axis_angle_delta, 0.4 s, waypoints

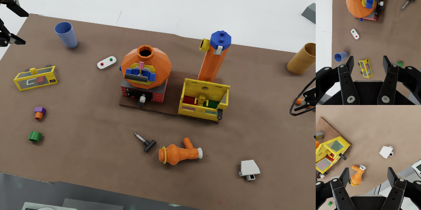R 399 -329 300, 7 24 -97, -74 -64 -22, 75. L 426 355 450, 33 -7 -94, -94 -16 -32, 62. Camera 140 4 763, 45 8 -89, 19 -98 1

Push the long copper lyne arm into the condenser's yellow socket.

right position: 0.0 0.0 0.0; gripper: 7.5
left position: -2.7 7.7 -7.0; rotation: -0.17 0.67 0.72 29.1; gripper: 6.2
